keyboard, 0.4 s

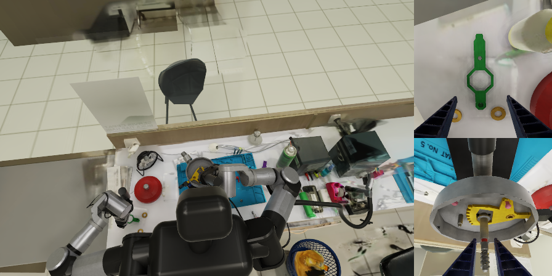R -46 1082 440, -31 86 41, -78 1 -62, 25. L -447 1261 265, -16 99 2, 16 0 99, 69. Camera 1323, -2 86 51, 100 2 0

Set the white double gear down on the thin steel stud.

R> d2 r4 s3
